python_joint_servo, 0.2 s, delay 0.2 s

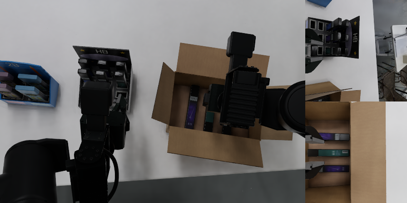R joints -70 -38 85 -88 -143 25 -70, 487 -130 126, 19 -3 -98, -16 -99 0, 35. L joints -53 49 -76 -120 99 16 69, 476 109 182, 71 -6 -71, -8 -100 0, 23. Camera 326 28 803, 24 -1 -97, 0 -100 0
right.servo_j([-1.216, -0.659, 1.490, -1.538, -2.496, 0.440, -1.227])
right.gripper.move(0.035)
left.servo_j([-0.932, 0.853, -1.330, -2.092, 1.726, 0.286, 1.212])
left.gripper.move(0.023)

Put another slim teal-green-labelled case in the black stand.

right.servo_j([-1.208, -0.649, 1.500, -1.517, -2.481, 0.441, -1.207])
right.gripper.move(0.034)
left.servo_j([-0.942, 0.840, -1.328, -2.063, 1.729, 0.295, 1.198])
left.gripper.move(0.010)
